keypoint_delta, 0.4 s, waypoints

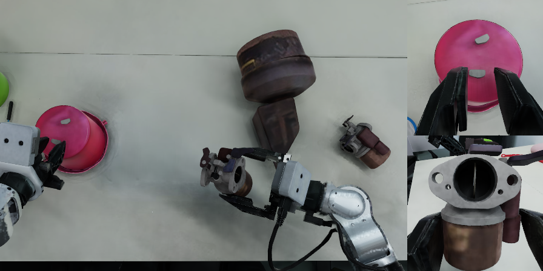R 63 581 75, -94 17 29, 30 3 95, 67. L -226 608 126, 16 67 72, 98 -2 -20, 26. Camera 721, 3 97 23, 100 -3 0

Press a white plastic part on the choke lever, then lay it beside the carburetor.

R425538519510433533483430458 L499507500495500502503500500
